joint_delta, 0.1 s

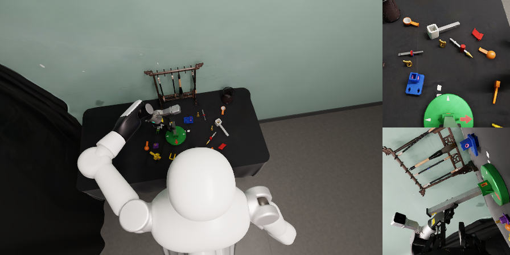R joints -20 27 -43 -114 125 -19 23, 351 -23 140, 93 38 2, -16 43 -89, 22. L joints -92 36 104 -71 -45 23 -58, 510 105 159, 3 -50 -86, -100 -5 0, 20. Camera -40 21 1267, 43 -2 -90, -10 -99 -2

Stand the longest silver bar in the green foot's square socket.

R533567498523446539495499 L500500500500500500501515
